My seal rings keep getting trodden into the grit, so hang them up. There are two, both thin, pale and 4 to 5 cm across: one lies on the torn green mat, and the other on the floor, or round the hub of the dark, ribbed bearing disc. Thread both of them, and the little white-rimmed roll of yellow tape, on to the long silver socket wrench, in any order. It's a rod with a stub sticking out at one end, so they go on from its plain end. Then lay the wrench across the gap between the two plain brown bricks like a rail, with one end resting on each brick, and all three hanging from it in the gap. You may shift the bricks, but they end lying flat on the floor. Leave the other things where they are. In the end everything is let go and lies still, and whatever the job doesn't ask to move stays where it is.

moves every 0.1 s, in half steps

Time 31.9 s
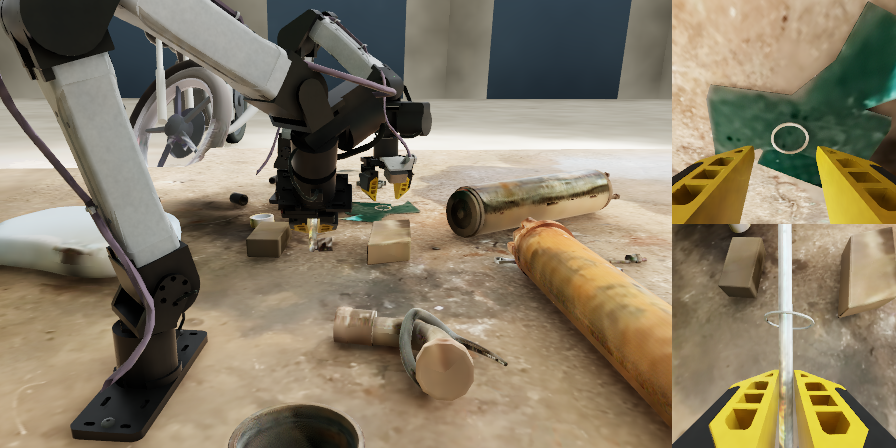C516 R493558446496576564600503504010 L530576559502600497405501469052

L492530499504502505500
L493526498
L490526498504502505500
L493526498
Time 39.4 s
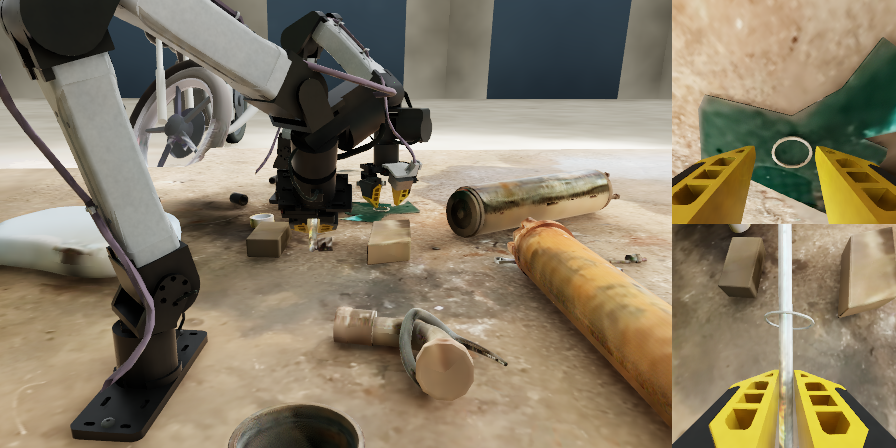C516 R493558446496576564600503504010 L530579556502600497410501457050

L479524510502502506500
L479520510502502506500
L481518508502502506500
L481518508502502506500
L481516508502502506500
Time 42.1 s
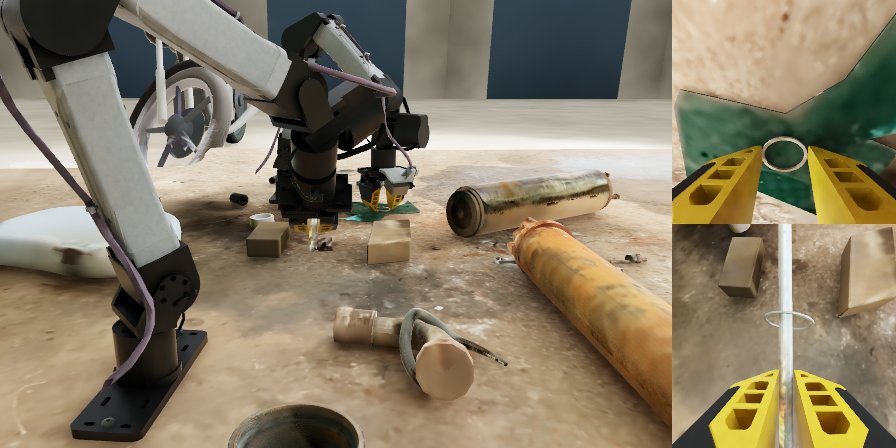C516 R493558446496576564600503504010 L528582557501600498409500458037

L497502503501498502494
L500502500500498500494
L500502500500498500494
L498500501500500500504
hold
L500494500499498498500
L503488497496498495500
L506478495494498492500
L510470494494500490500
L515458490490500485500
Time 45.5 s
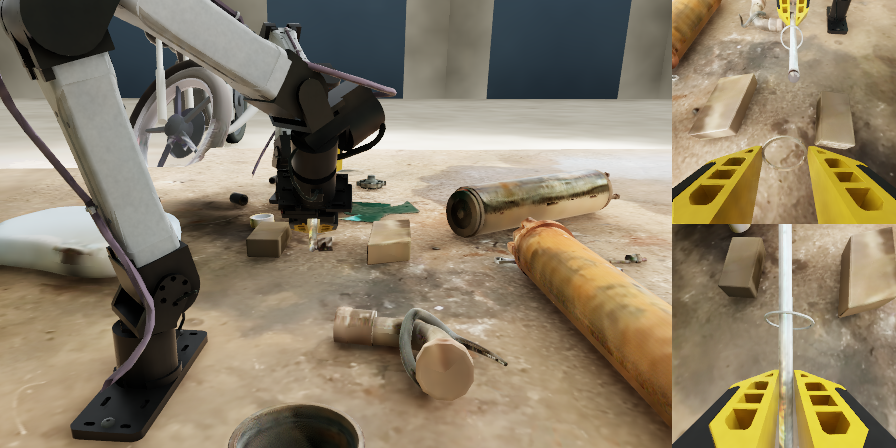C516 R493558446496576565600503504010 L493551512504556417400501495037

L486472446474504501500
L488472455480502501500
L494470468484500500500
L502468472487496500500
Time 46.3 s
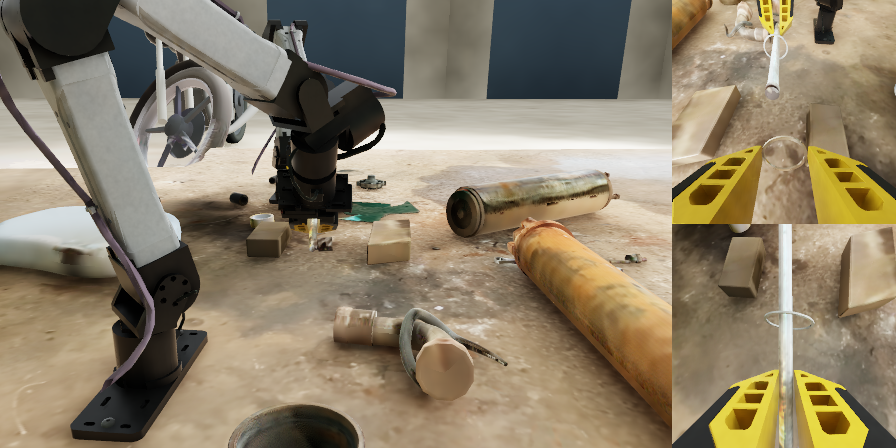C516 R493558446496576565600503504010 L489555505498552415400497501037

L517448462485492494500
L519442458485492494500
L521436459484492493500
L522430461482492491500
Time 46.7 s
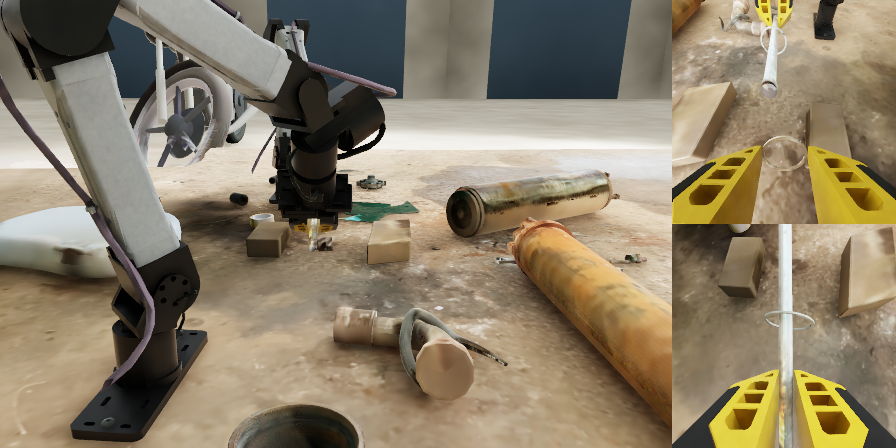C516 R493558446496576565600503504010 L489557503497554416400496501037

L521430466479492491500
L520430468481492493500
L520432470482492491500
L520436470484492493500
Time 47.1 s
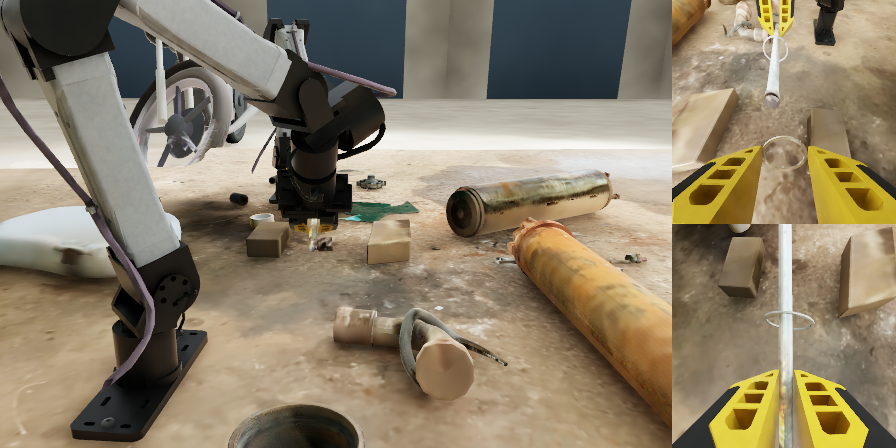C516 R493558446496576565600503504010 L490554501498551414400497500037

L516444476486492493500
L511460485490494495500
L506474495492496496500
L504484499
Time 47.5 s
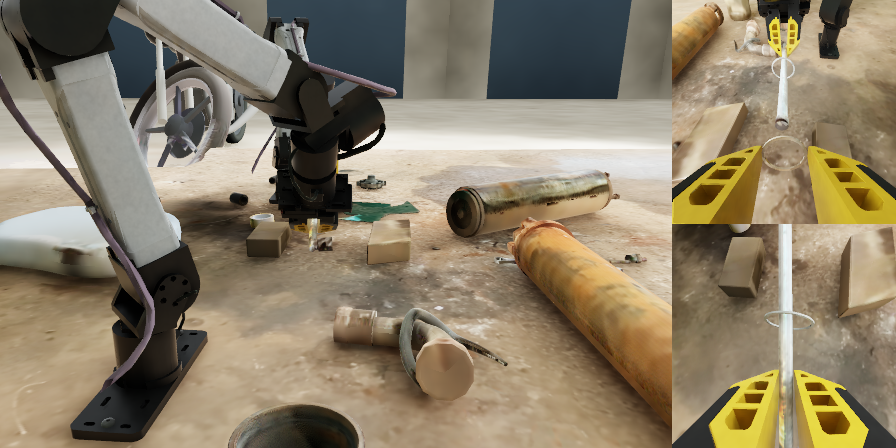C516 R493558446496576565600503504010 L491549499502547412400500497037

L502490499
hold
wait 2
L500504494
L502508487500504500500
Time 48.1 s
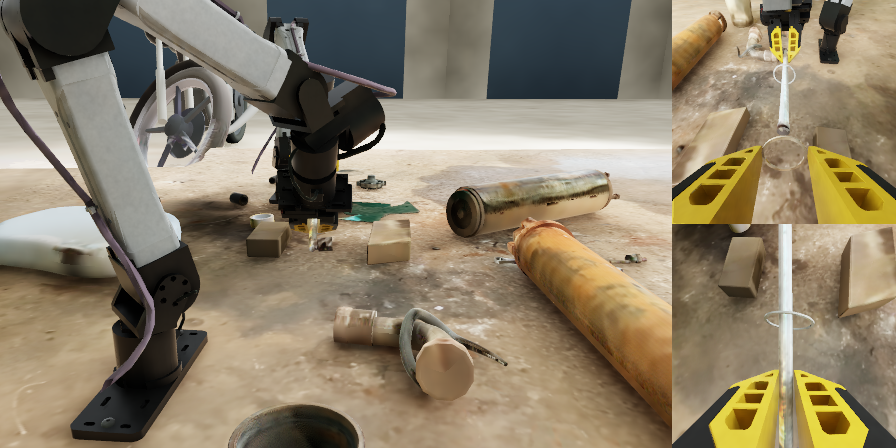C516 R493558446496576565600503504010 L491548499503546411400500497037

L502512480
L501518476
L499516474
L498514470
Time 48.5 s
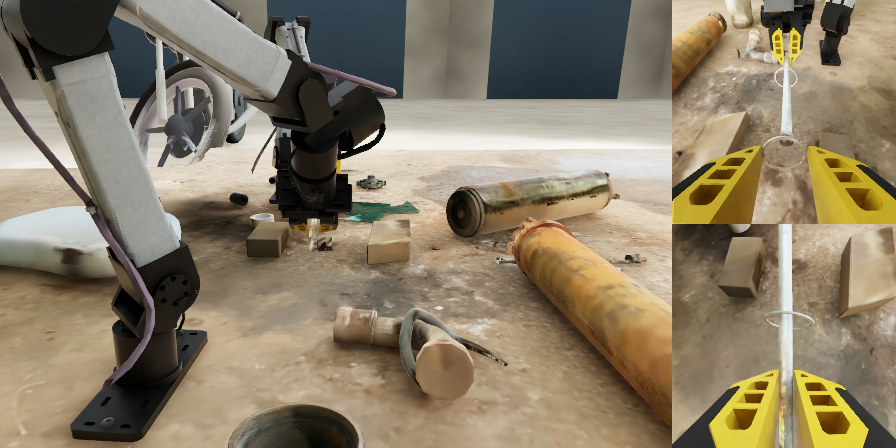C516 R493558446496576565600503504010 L492548495503545411400500497037

L497514469
L497516469
L499518467507502502500
L499518462508500501500
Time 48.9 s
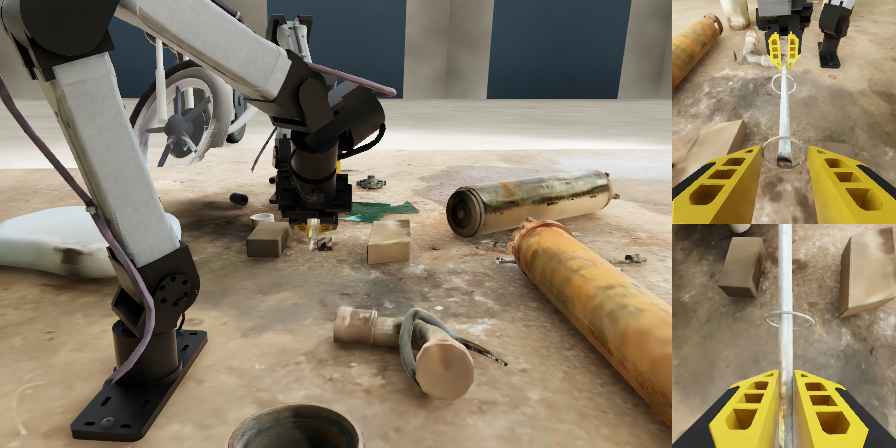C516 R493558446496576565600503504010 L492548491501545411400501499037

L500520450520500502500
L502524443533498501500
L504518458524498501500
L505516459520500499500
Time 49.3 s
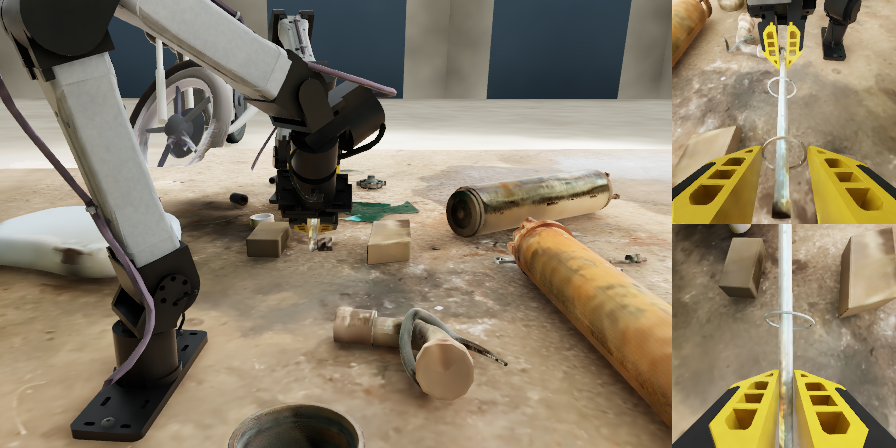C516 R493558446496576565600503504010 L492549482501556417400499499037

L505522462524500501500
L502522459526500499500
L502520472517500499500
L502520477512500498500
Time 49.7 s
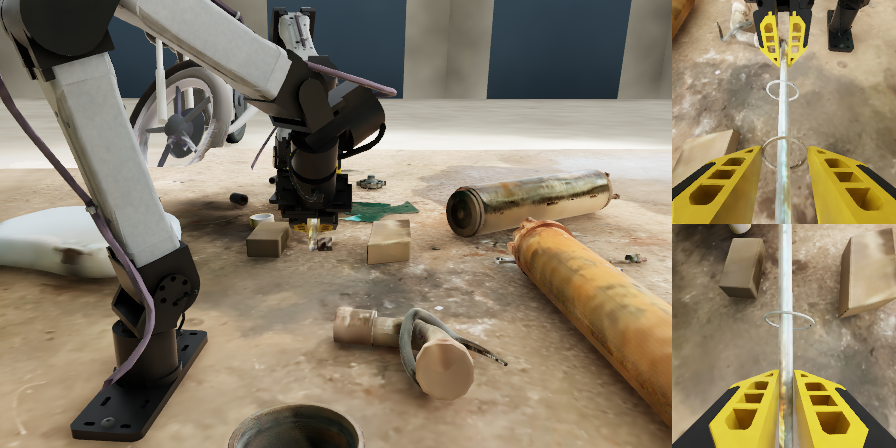C516 R493558446495576565600503504010 L492550477501565424400499498037

L502520477510502499500
L501520476510502499500
L502518477509502498500
L500518479509502498500
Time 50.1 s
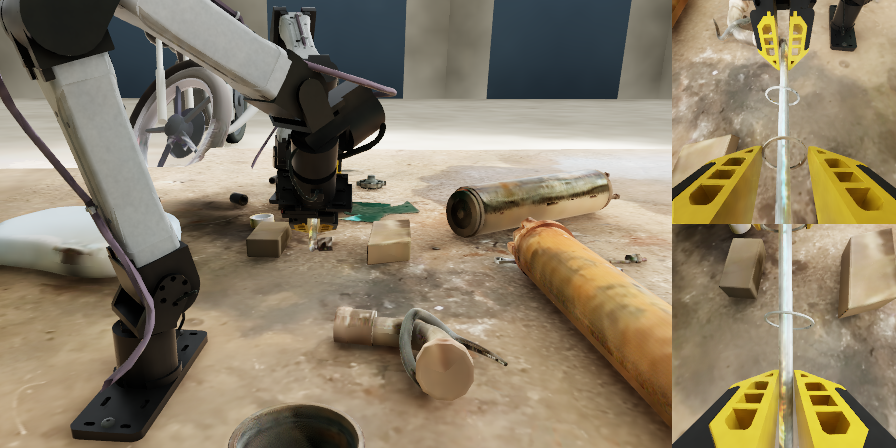C516 R493558446496576565600503504010 L492551474501567426400499498037

L500518479509500498500
L502518480509500498500
L501518486507502499500
L501516492
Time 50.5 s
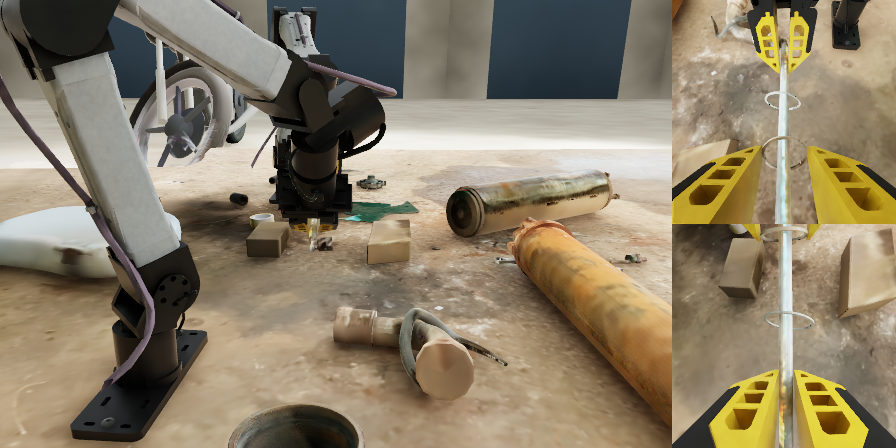C516 R493558446496576565600503504010 L492551472501569427400499498037

L500516494
L499516496
L499516496
L500516497
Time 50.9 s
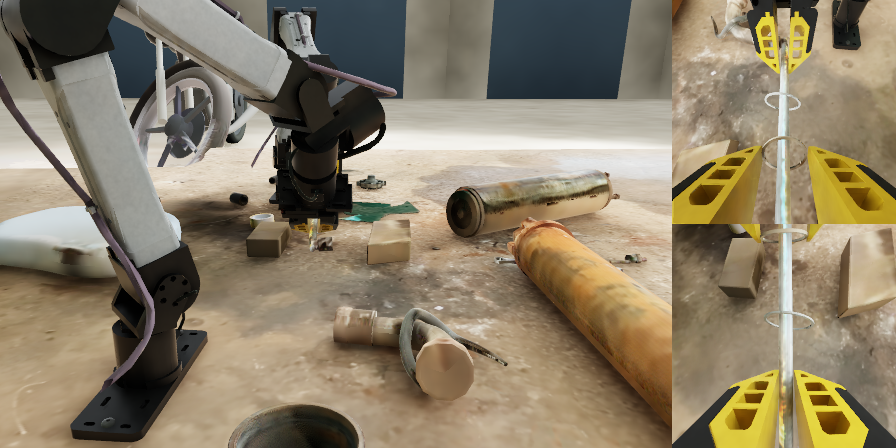C516 R494558446496576565600503503010 L493551471501569427400499498037

L500514497
L498512501
L498510501
L498508504
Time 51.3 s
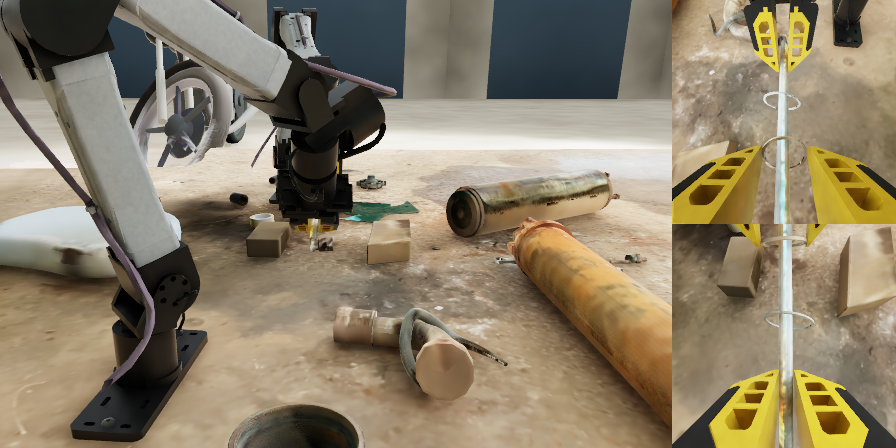C516 R494558445496576564600502503010 L493552471501569428400500498037

L498506501
L498504501
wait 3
L498496504500500500531
L498492504500500500531
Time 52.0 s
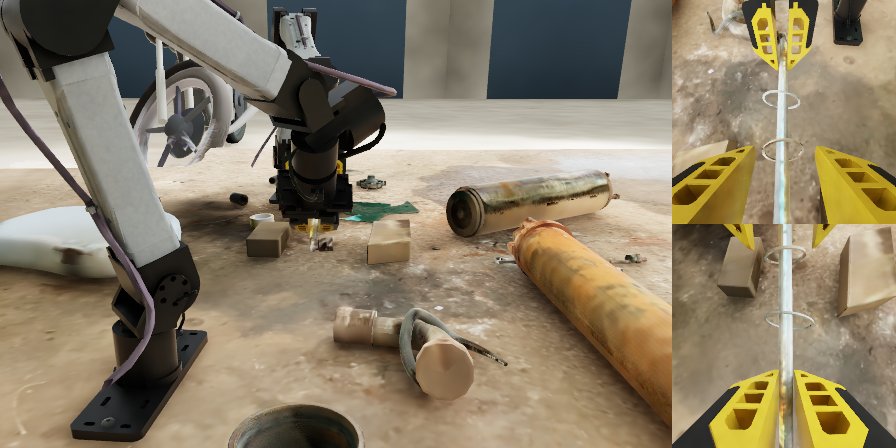C516 R494558445496576564600502503010 L493553471501570428400500499050

L498480510500500500517
L496468514
L489448530502500499500
L483426545502500499500
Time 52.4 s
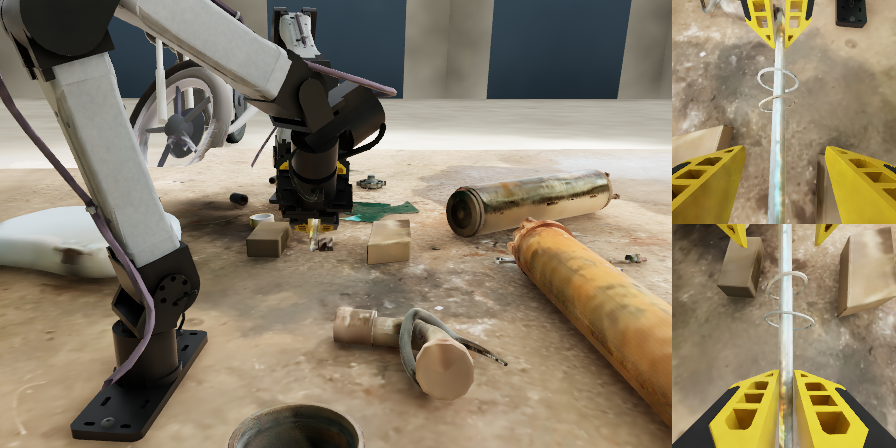C516 R494558445496576564600502503010 L491555476499576435400498499067

L475418558505500496500
L471420561507498496500
L472438563512498495500
L475456566513496494500
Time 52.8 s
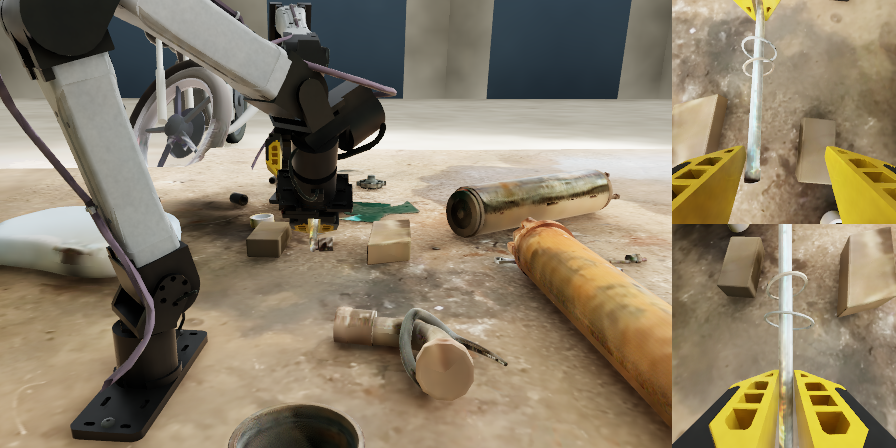C516 R494558446496576565600502504010 L485549488497584445400497501067

L474466569516494494500
L470472570517496496500
L464482572517496499500
L469488568516494497500
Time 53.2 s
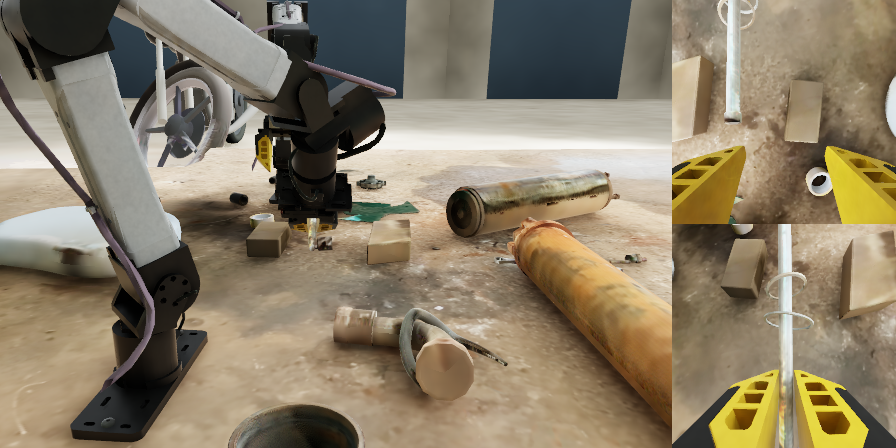C516 R493558446495576565600503505010 L479548501497591459400498502067

L473494573517492496500
L472508579520492496500
L472520581524492498500
L472528584526492497500
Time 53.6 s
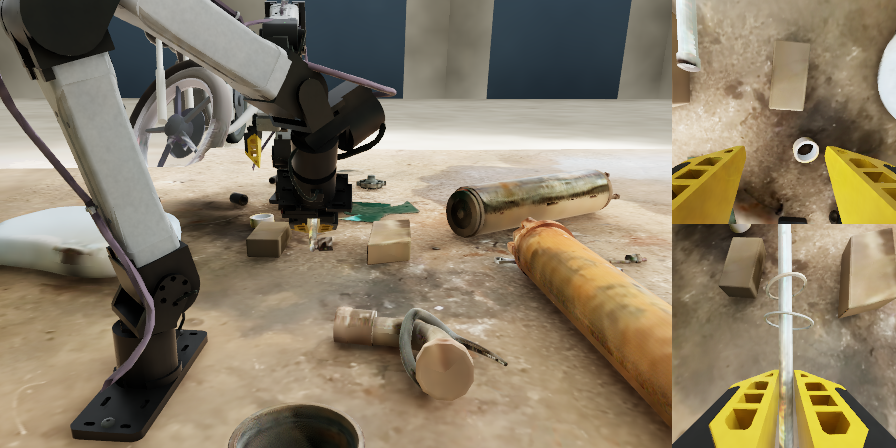C516 R493558446496576565600503504010 L472549512497596472400497502067

L470534580526492497500
L471538577526492497500
L476536570523492496500
L485528557517492496500
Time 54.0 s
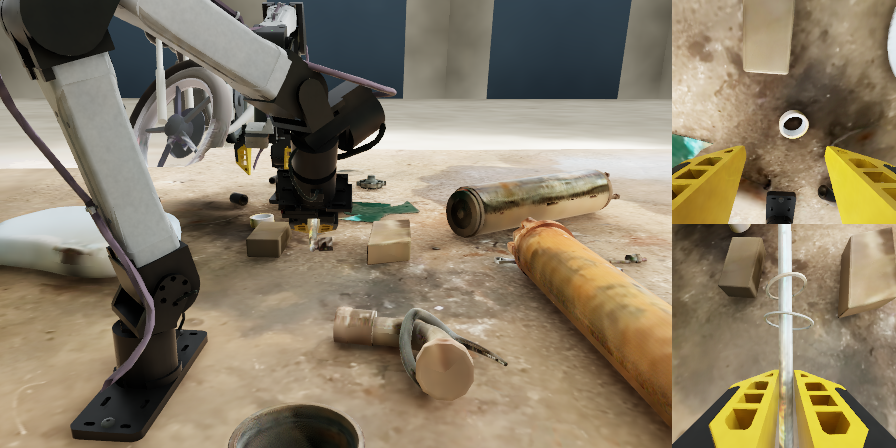C516 R493558446496576565600502504010 L466555522496599487400497501067

L491528539513492494500
L495532528512492495500
L497536524512492495500
L498540523512494495500
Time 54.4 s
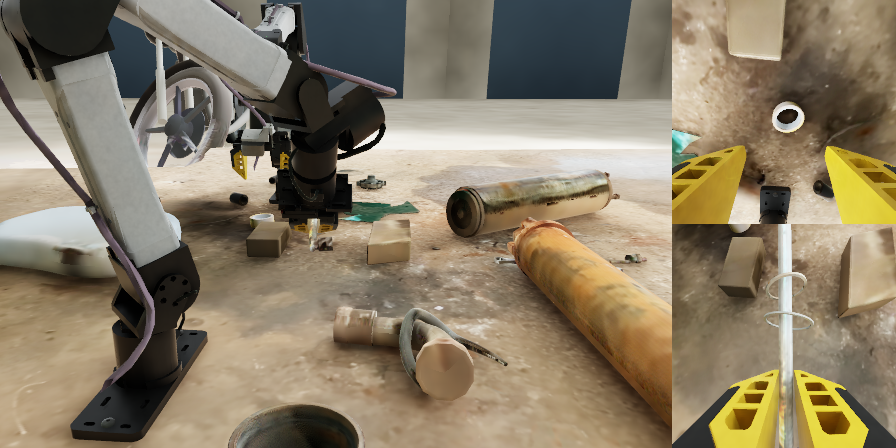C516 R493558446496576565600502504010 L464558525497600491400497500067

L498538520510494497500
L499532517509494495500
L499530517509496495500
L499532517509496495500
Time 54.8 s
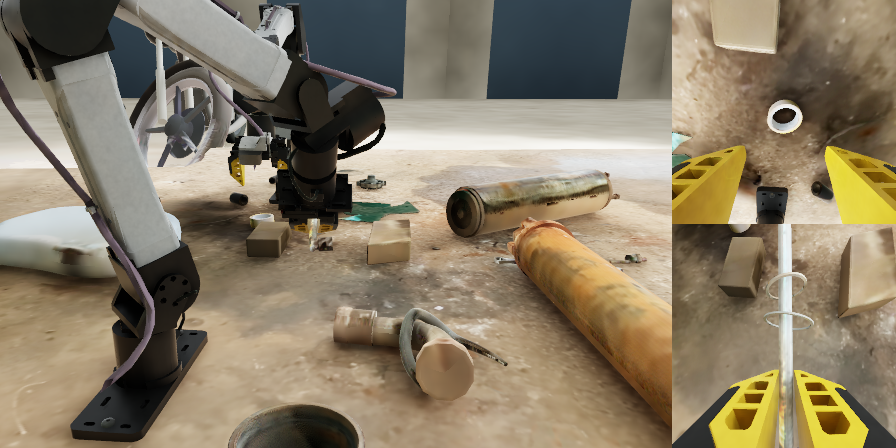C516 R493558446496576565600502504010 L463561526497600495400497500067

L500532516507496496500
L503528516507496496500
L504522515506496495500
L504518515505496496500
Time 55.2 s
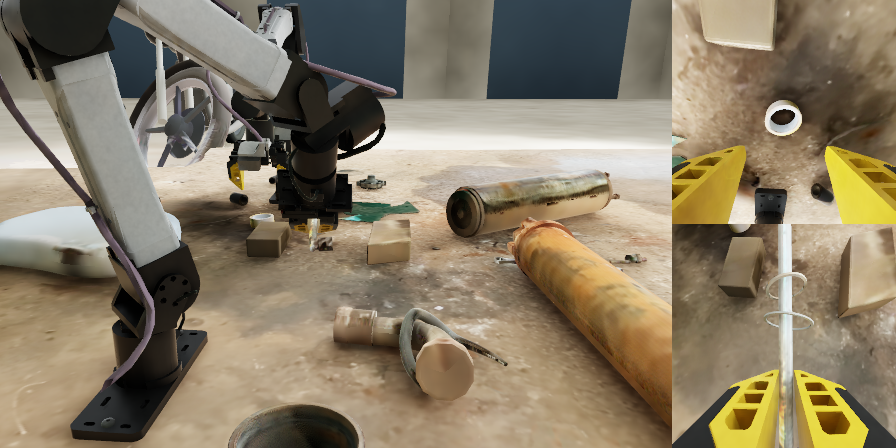C516 R493558446496576565600502504010 L462563526497600497400497499067

L504516515503496495500
L506514513503496495500
L507514515503496495500
L506510510
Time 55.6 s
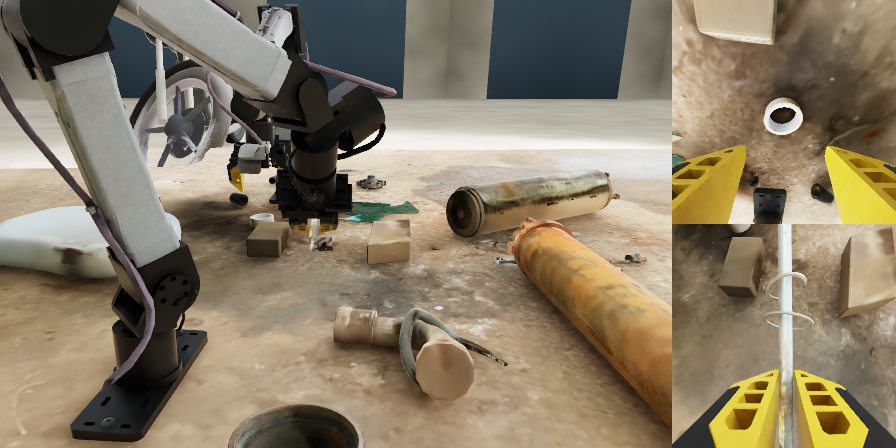C516 R493558446496576565600502504010 L462565527498600498400498498067

L505506506
hold
hold
hold
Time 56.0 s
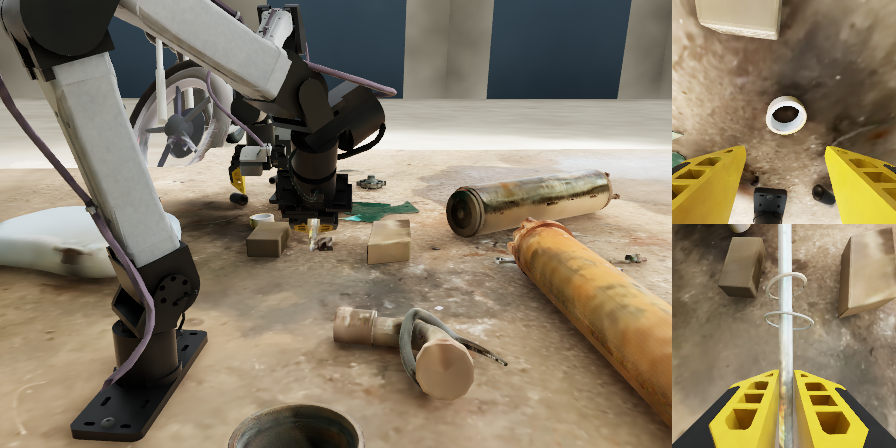C516 R493558446496576565600502504010 L463565528499600499400499497067

hold
hold
L500512494
L498530488
L499542493
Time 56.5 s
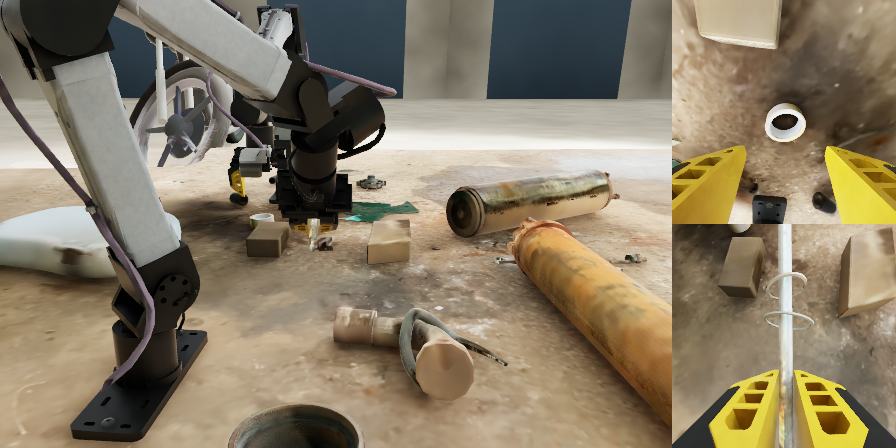C516 R493558446496576565600502504010 L463567526499600496400499497067

L500550500
L501540507506500500500
L500534506
L501530504
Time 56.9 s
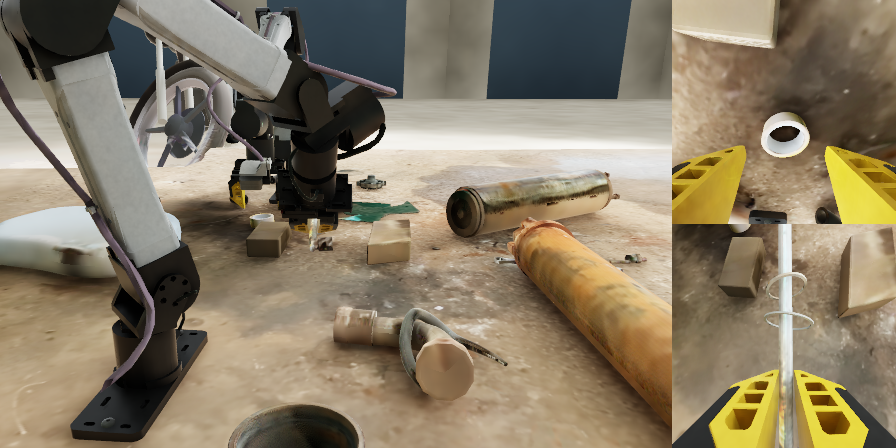C516 R493558446496576565600502504010 L463573526499600496400499497067

L500528503
L500528506506500500500
L500526506
L500526506
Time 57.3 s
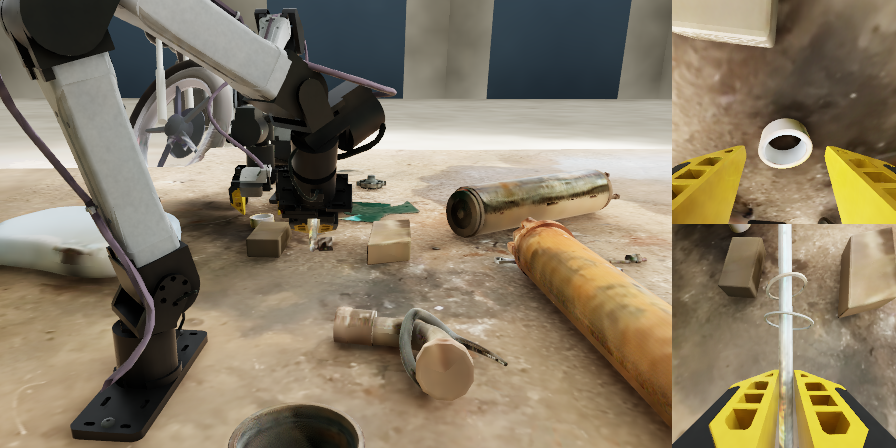C516 R493558446496576565600502504010 L463576526499600496400499497067

L500526506
L501520504
L500514506
L500510503
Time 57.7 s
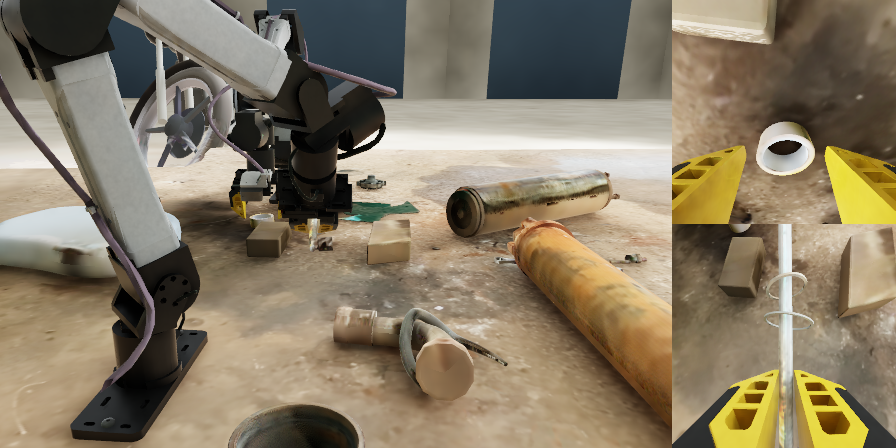C516 R493558446496576565600502504010 L463578526499600496400499497067

L500508503
L500508503
L500508503
L500508503
hold
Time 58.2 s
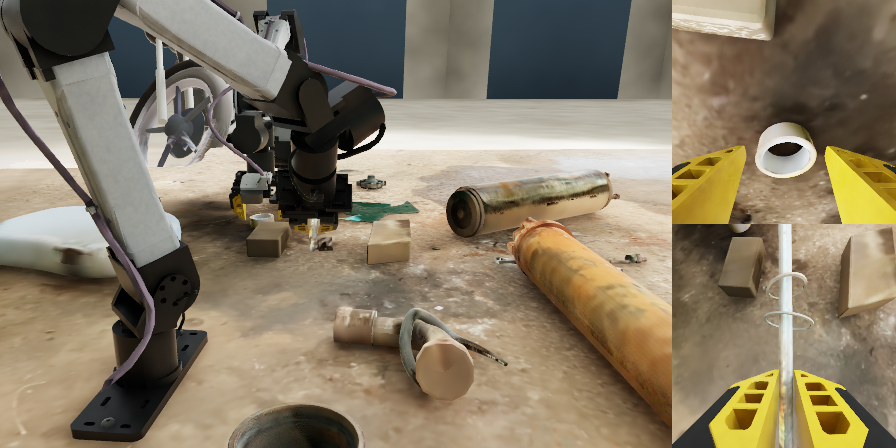C516 R493558446496576565600502504010 L463579526499600497400499497067

hold
hold
hold
L500500500500502500471
L500500500500504500471
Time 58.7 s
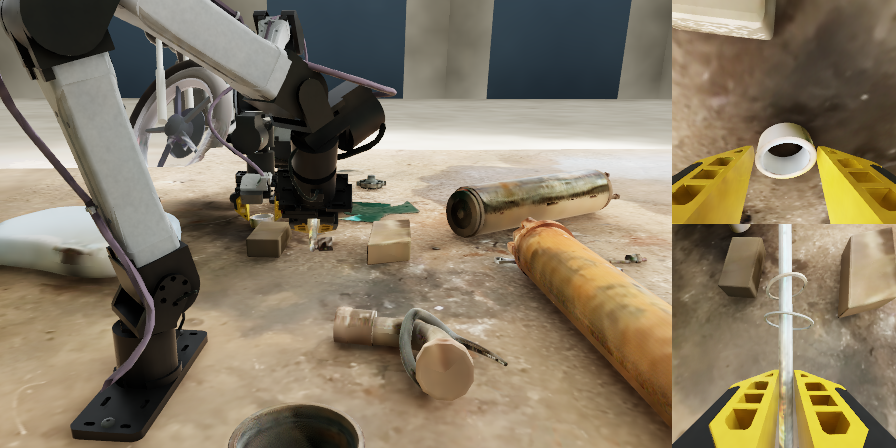C516 R493558446496576565600502504010 L463579526499600498400499497050

L500500500500504500486
L500500500500506500492
L500500500500504500492
L500500500500500500492
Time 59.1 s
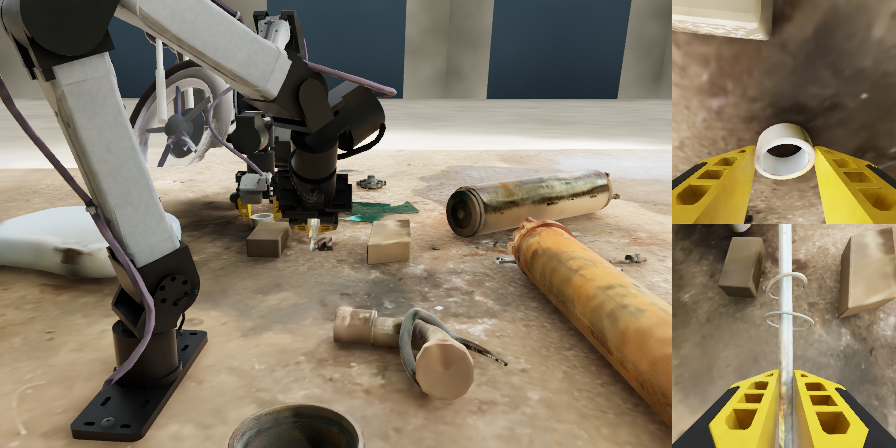C516 R493558446496576565600502504010 L463579526499600498400499499047

L499490496497500500490
L499482493493500501490
L500468487487500503490
L500454484481500503490
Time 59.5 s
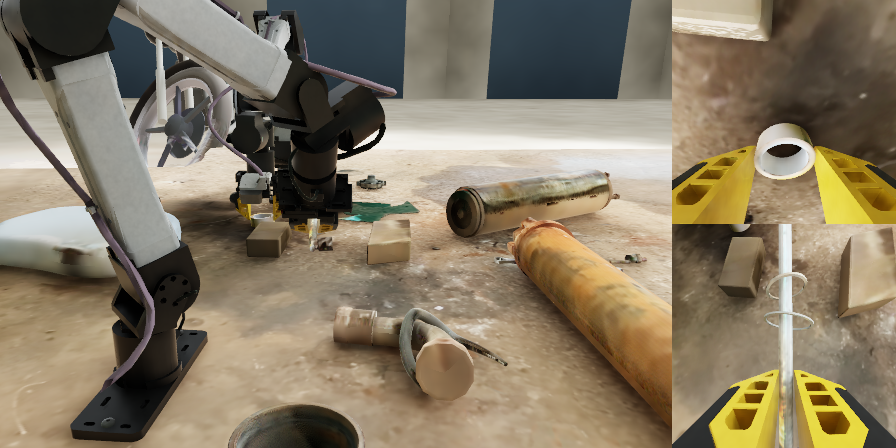C516 R493558446496576565600502504010 L463578526499600496400499499047

L496438480474500503490
L496430480471500503490
L502428480463498503490
L509428479456498501490
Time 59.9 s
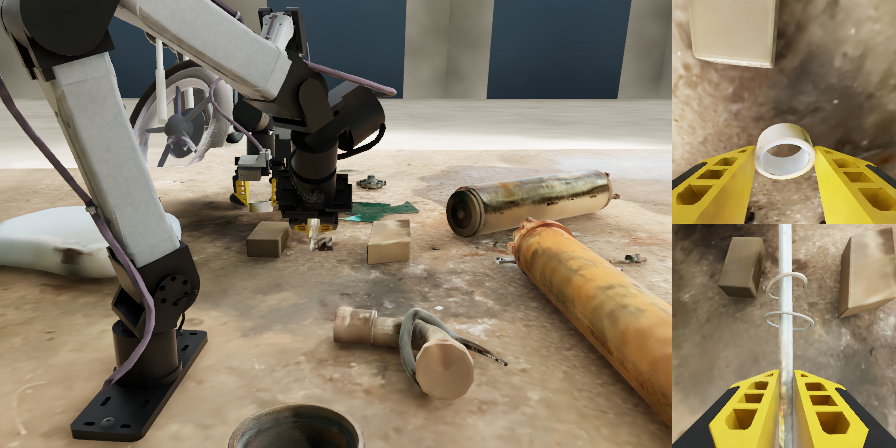C516 R493558446496576565600502504010 L462569523497598480400497500047

L520432483452498499490
L531436484452498499490
L544444487453498497490
L551448489454498495490
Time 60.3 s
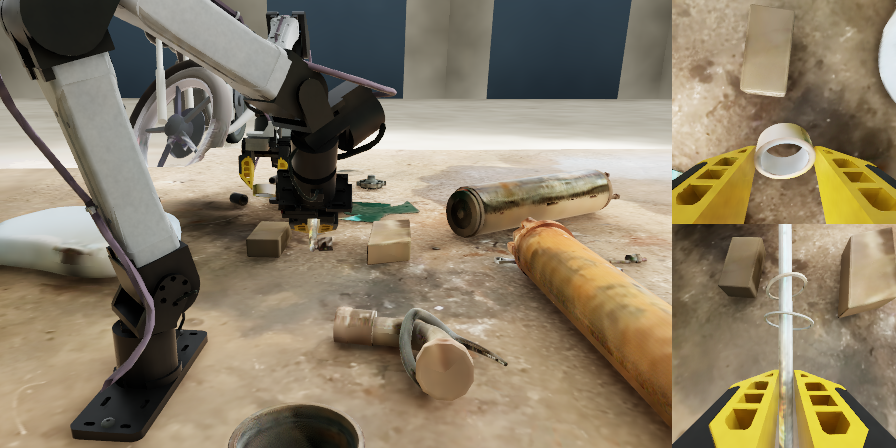C516 R493558446496576565600502504010 L466560519497589454400496499047

L552454490454500495490
L553456492455500496490
L552462493455502496490
L548464491456504498490
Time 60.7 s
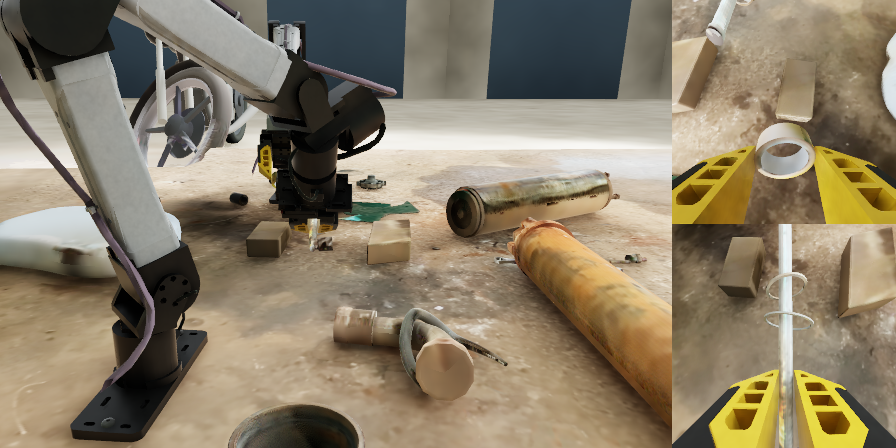C516 R493558446496576565600502504010 L477554517502573431400499496047

L545466491456506498490
L543468490456506498490
L541472489455508499490
L539474488456508501490
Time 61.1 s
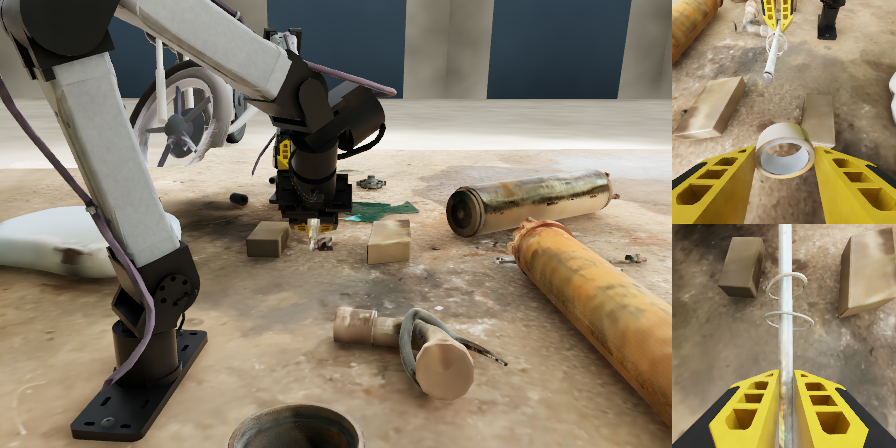C516 R493558446496576565600502504010 L487550514505551414400501495047

L530480483459510501490
L519488479464510501490
L509502482477510504490
L500508484490508506490
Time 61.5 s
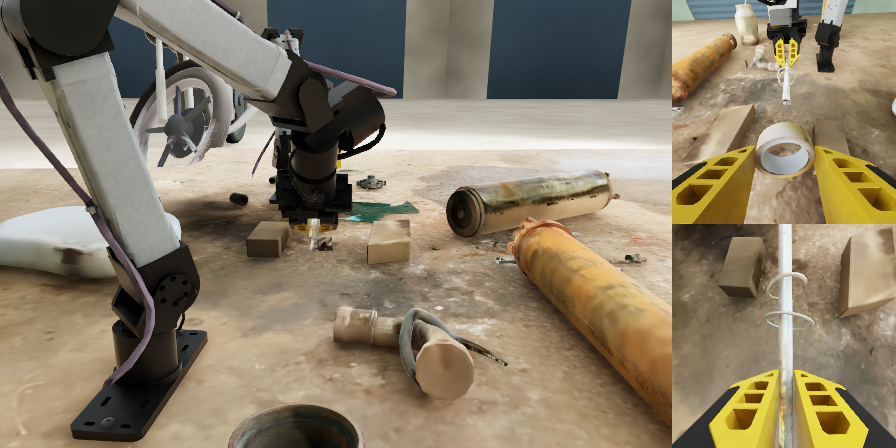C516 R493558446496576565600502504010 L492548509504533406400502497047

L497502484497506505490
L496498483498504504490
L499488480495502504490
L501482476494502502490
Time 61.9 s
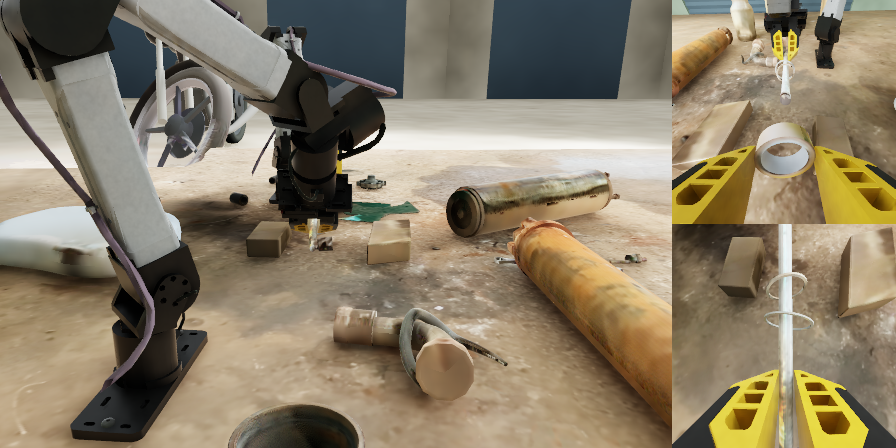C516 R493558446496576565600502504010 L492552508502535406400500498047

L501476473493502501490
L500470472490502501490
L501462473489502499490
L503460476489500499490
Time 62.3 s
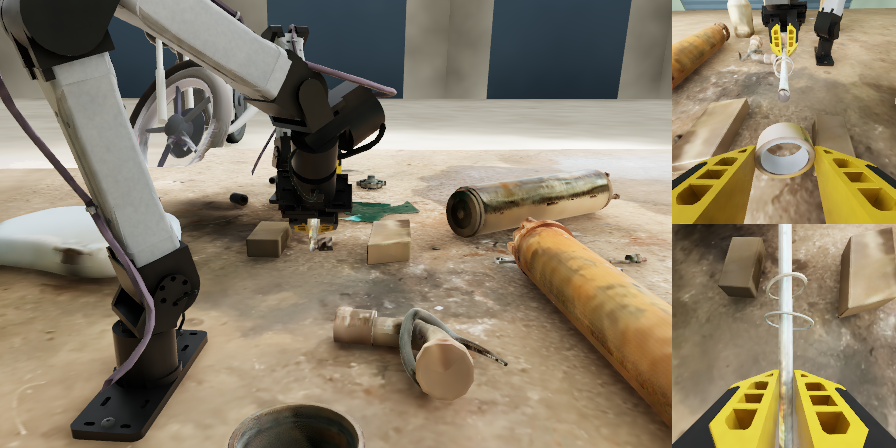C516 R493558446496576565600502504010 L491553507501536407400500498047

L503460479489500499490
L502460480490500501490
L503460482490500501490
L504460481492500499490
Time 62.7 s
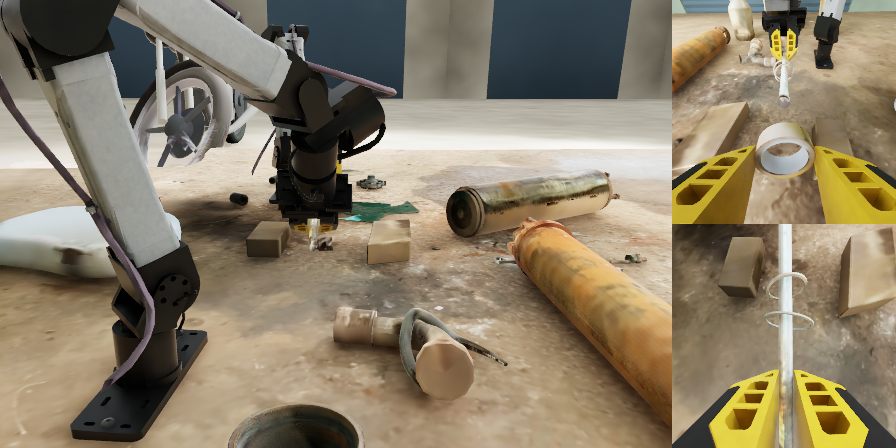C516 R493558446496576565600502504010 L491552506501534406400500498047

L504470486492500499490
L500482494
L499492498
L499492498
